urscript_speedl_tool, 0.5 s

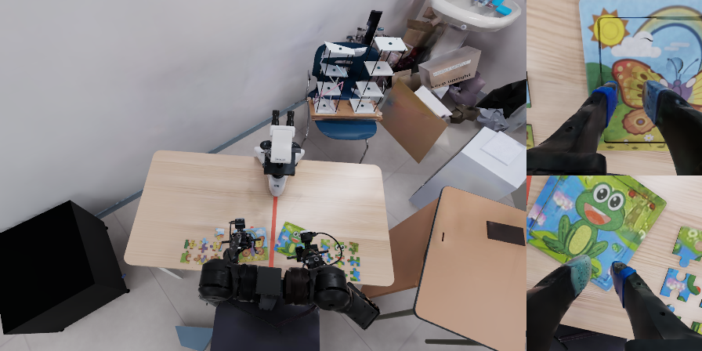R 178 1224 286, -8 87 49, 99 -1 17, 20. L -87 1296 329, -2 98 21, 100 0 8, 20. Camera 1319, 1 89 46, 100 -1 0

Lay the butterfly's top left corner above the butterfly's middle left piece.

speedl(in_tool([0.000, 0.000, 0.000, 0.00, 0.00, 0.00]), a=5) # right
rq_move(197) # right
speedl(in_tool([0.002, -0.002, 0.005, 0.00, 0.00, 0.00]), a=5) # left
rq_move(200) # left
